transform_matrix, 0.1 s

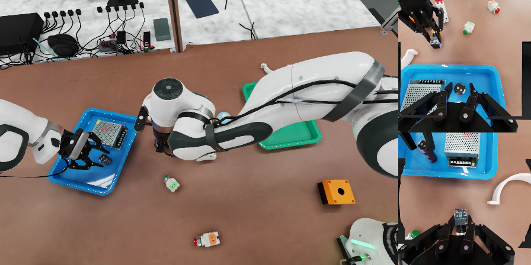R 444 124 27, 6 22 -97, 96 -28 0, 39. L 400 347 54, -16 -42 -89, -93 37 0, 50. Camera 144 10 723, 42 -5 -91, -14 -99 -1
right matrix: 0.270 0.961 0.059 0.444 0.936 -0.276 0.219 0.124 0.227 -0.004 -0.974 0.027; gripper: 0.039
left matrix: -0.331 -0.929 -0.165 0.400 -0.827 0.370 -0.423 0.347 0.454 -0.004 -0.891 0.054; gripper: 0.050

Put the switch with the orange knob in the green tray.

right matrix: 0.259 0.963 0.068 0.447 0.935 -0.268 0.233 0.130 0.242 0.003 -0.970 0.025; gripper: 0.000
